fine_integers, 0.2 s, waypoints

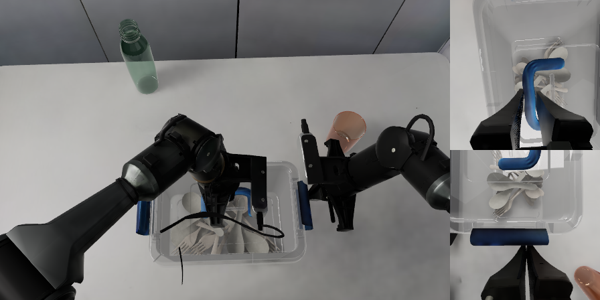R 249 -170 137, 0 38 -93, 100 -3 -1, 0. L 262 -4 146, 0 -23 -97, -100 2 0, 15. Camera 45 10 834, 40 -2 -92, -5 -100 0
24866,-16997,13709,-20334,-19761,-3842,0,26246,-419,14569,20798,-21173,2400,1527

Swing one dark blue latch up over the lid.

24685,-15570,14620,-20237,-19883,-4018,0,26246,-420,14569,20814,-21168,2375,0
